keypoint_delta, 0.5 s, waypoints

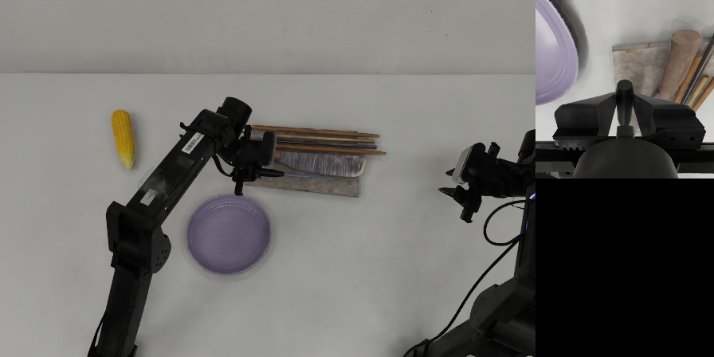R 376 740 371, -43 81 41, -49 17 -86, 37. L -31 833 447, 42 91 6, 13 -12 98, 20. Camera 892, -1 89 46, 100 1 0

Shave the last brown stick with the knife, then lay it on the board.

R500500500502498504498500496 L503523512495505474499499513
